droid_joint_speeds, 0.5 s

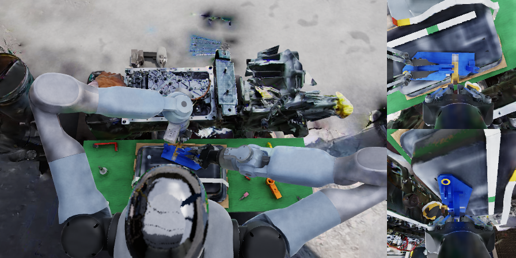R joints -131 -31 68 132 -109 7 -1, 320 -6 628, 23 73 -64, -95 30 0, 12. L joints 128 69 -87 -106 3 -27 57, 381 25 606, -1 0 -100, 30 96 -1, 11. Camera -28 -38 1726, 38 1 -92, 6 -100 1

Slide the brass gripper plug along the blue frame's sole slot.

[-0.01, 0.00, 0.00, 0.00, -0.01, 0.00, 0.00, 1.00, -0.01, -0.03, 0.00, -0.08, 0.01, 0.04, 0.01, 1.00]
